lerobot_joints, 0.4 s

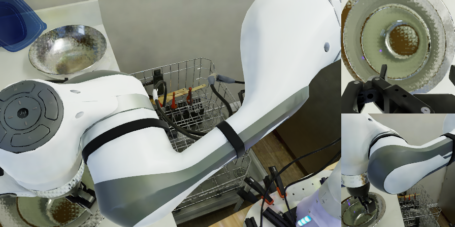R joints 12 13 69 -102 -30 113 -34, 598 -212 217, 9 -28 -95, -57 77 -28, 88. Camera 521 89 759, -27 -56 -79, -90 43 0
{"j1.pos": 12.1, "j2.pos": 12.8, "j3.pos": 69.0, "j4.pos": -102.3, "j5.pos": -30.3, "j6.pos": 113.4, "j7.pos": -34.1, "grip.pos": 100}

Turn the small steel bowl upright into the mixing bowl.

{"j1.pos": 9.7, "j2.pos": 11.4, "j3.pos": 70.8, "j4.pos": -102.5, "j5.pos": -27.1, "j6.pos": 111.3, "j7.pos": -37.4, "grip.pos": 100}
